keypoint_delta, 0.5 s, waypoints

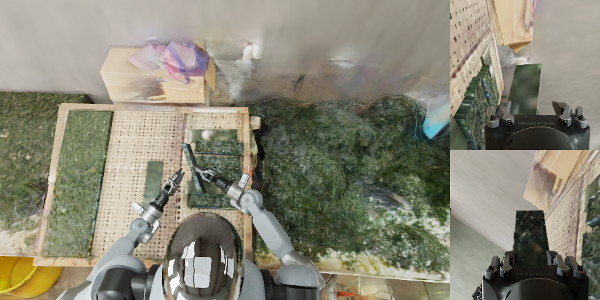R -113 1044 629, -85 -9 51, 21 83 51, 51. L -161 1039 596, 54 -26 80, -1 -95 -30, 72. Camera 1269, 2 82 57, 100 -2 0

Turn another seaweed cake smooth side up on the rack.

R470483524540486552514475514 L503503502498494498503503500
